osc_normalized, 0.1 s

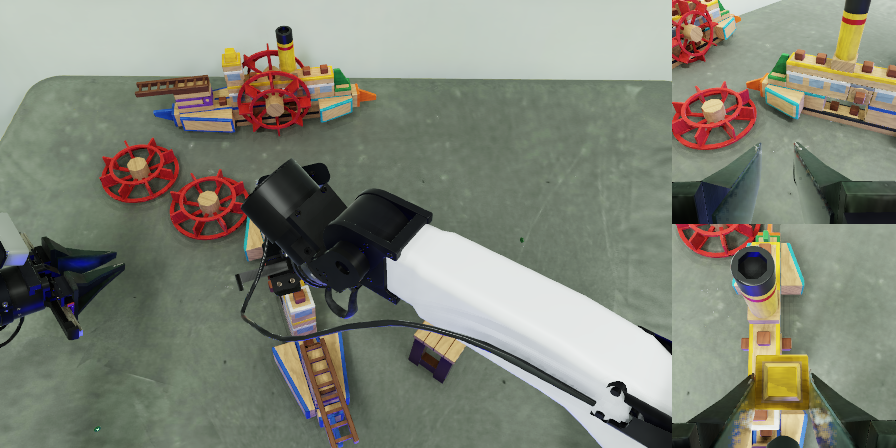R 332 25 180, 49 18 -85, 33 -94 -1, 31. L 345 272 148, 59 -70 -40, -76 -65 0, 19. Camera 5 -8 708, 58 0 -81, 1 -100 0

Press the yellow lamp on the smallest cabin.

[-0.041, 0.019, 0.000, 0.003, -0.004, 0.007, 1.00, 0.000, 0.000, 0.000, 0.000, 0.000, 0.000, 0.56]
